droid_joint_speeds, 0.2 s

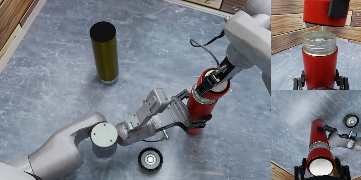R joints 130 34 -134 -89 -82 -60 -27, 464 -185 260, 11 13 -99, -76 65 0, 66. L joints -17 6 47 -81 -16 3 -4, 472 -173 120, 64 -77 -8, -77 -64 0, 66. Camera 85 -114 865, 46 13 -88, 28 -96 1

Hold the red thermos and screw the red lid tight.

[-0.02, 0.00, 0.00, 0.01, 0.01, 0.02, 0.01, 0.63, 0.00, 0.00, 0.00, 0.01, 0.00, -0.01, 0.00, 0.66]
